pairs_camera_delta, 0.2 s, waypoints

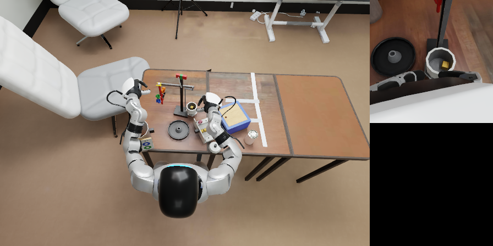R 75 -88 1128, -65 21 73, 24 -86 45, 20, tips -19 118 168, -20 150 172, -20 111 95, -39 113 88, -57 125 83. L -195 -180 1062, 62 -8 78, -55 -76 36, 20, tips 5 119 168, 5 151 171, 13 112 98, 34 115 95, 53 125 92. Camera 1067, 0 -49 -87

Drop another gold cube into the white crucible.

R: position x=+2 y=+2 z=-2 rotation rx=+0.7 ry=+0.9 rz=-1.6 grip=+8 thumb thumb_x=+0 thumb_y=+0 thumb_z=+0 index index_x=+0 index_y=+0 index_z=+0 little little_x=+0 little_y=+0 little_z=+0 | L: position x=+0 y=+0 z=+0 rotation rx=+0.0 ry=+0.0 rz=+0.1 grip=+5 thumb thumb_x=+0 thumb_y=+0 thumb_z=+0 index index_x=+0 index_y=+0 index_z=+0
